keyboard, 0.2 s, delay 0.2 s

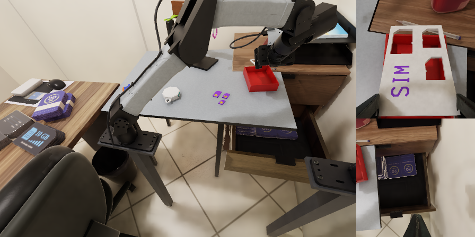R 493 114 399, 15 88 46, 95 0 -32, 0. L 282 339 549, 9 75 65, 100 -4 -8, 67. Camera 438, -10 73 68, 99 14 0

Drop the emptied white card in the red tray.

L> a1 f1 w1 x41
